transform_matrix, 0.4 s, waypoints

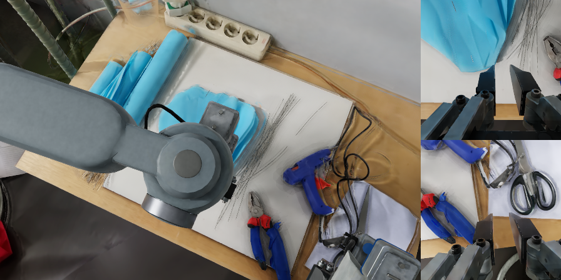R 423 -277 118, 34 0 -94, 0 -100 0, 18. L 455 -40 89, 20 2 -98, 9 -100 0, 16. Camera 308 -121 771, 30 17 -94, 49 -87 0
right matrix: 0.940 0.003 0.342 0.423 0.004 -1.000 -0.002 -0.277 0.342 0.004 -0.940 0.118; gripper: 0.018
left matrix: 0.975 0.094 0.200 0.455 0.092 -0.996 0.017 -0.040 0.201 0.002 -0.980 0.089; gripper: 0.016

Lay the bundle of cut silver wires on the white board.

right matrix: 0.940 0.003 0.342 0.423 0.004 -1.000 -0.001 -0.277 0.342 0.002 -0.940 0.118
left matrix: 0.973 0.042 0.228 0.430 0.042 -0.999 0.004 0.002 0.228 0.006 -0.974 0.107; gripper: 0.024
